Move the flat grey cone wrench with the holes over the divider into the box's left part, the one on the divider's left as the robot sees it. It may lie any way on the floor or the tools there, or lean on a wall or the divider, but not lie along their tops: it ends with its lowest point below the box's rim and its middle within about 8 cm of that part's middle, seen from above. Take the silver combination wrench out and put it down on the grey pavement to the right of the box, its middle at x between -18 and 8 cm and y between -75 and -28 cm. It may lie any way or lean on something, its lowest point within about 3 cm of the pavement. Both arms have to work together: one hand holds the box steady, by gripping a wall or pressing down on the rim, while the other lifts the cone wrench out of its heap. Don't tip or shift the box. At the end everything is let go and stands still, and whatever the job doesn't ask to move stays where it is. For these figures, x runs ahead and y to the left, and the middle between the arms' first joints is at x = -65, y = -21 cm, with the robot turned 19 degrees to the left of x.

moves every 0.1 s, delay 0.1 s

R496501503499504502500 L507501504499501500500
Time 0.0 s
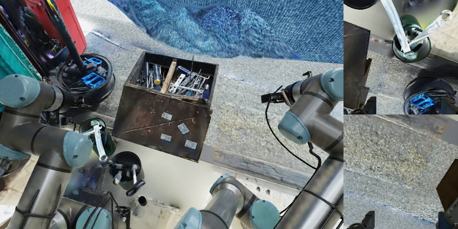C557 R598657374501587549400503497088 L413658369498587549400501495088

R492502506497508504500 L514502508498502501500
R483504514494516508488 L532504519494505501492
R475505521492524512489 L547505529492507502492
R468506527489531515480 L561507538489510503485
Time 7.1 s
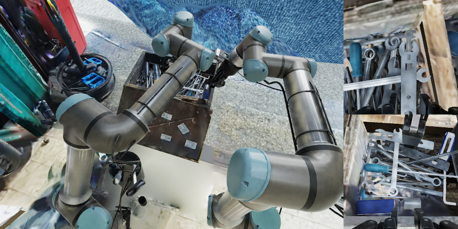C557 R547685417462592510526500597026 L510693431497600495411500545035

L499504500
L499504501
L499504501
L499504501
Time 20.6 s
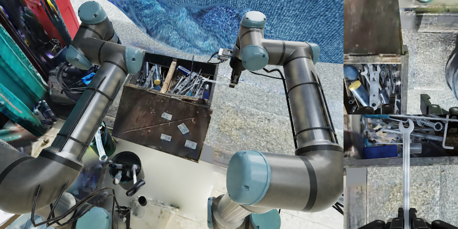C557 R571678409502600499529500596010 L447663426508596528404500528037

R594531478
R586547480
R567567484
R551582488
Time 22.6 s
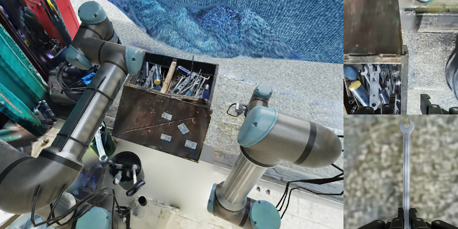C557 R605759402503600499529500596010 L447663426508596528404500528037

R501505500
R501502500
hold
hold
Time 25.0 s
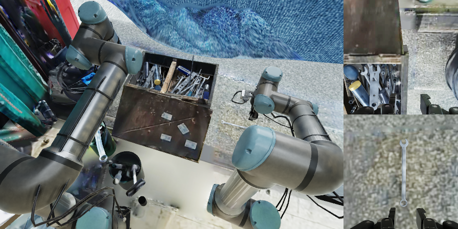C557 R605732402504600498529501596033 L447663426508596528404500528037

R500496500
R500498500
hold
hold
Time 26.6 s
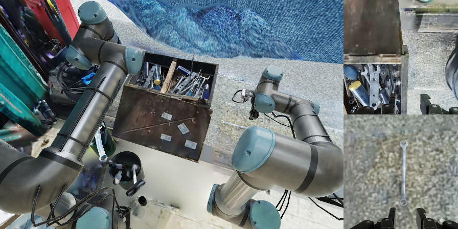C557 R605731402504600499529500596033 L447663426508596528404500528037

done
